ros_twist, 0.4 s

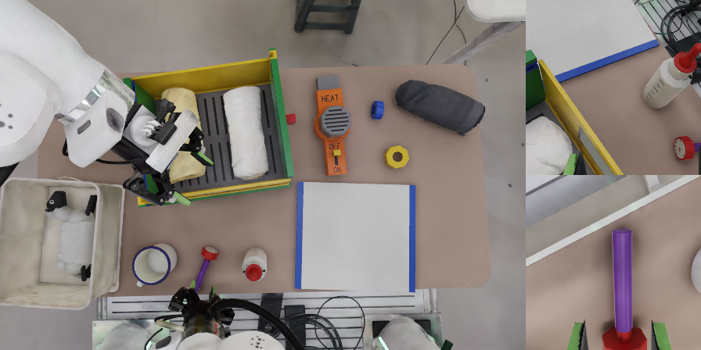R 223 148 89, 21 19 -96, 35 90 26, 45. L 470 112 311, -50 -53 -69, -85 44 29, 72. Camera 451 -5 845, 6 1 -100, -2 -100 -1

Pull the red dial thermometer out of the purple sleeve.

right_twist: {linear: {x: 0.000, y: 0.000, z: 0.000}, angular: {x: 0.00, y: 0.00, z: 0.00}}
right_gripper: {position: 0.045}
left_twist: {linear: {x: -0.041, y: 0.021, z: 0.026}, angular: {x: -0.28, y: -0.12, z: -0.64}}
left_gripper: {position: 0.073}
